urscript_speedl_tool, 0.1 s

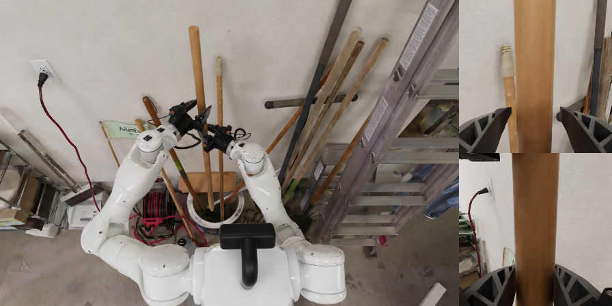R -109 891 668, -79 6 61, 62 7 78, 25. L -93 766 679, 62 7 78, 78 -6 -62, 52. Camera 1937, 0 85 53, 100 0 0

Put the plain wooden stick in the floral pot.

speedl(in_tool([0.000, 0.000, 0.000, 0.00, 0.00, 0.00]), a=5) # right
rq_move(255) # right
speedl(in_tool([0.000, 0.000, 0.000, 0.00, -0.05, -0.02]), a=5) # left
rq_move(225) # left
